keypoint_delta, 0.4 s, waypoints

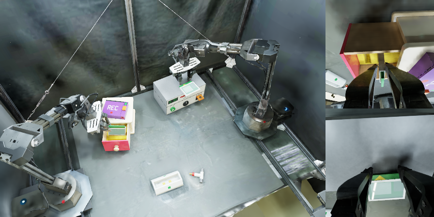R 111 941 888, 0 100 0, 88 0 48, 41. L -238 962 624, 37 93 3, -6 -1 100, 10. Camera 1075, 0 80 61, 100 0 0

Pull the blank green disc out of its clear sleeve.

R496472500506502508496500506 L501504501504498490502498510
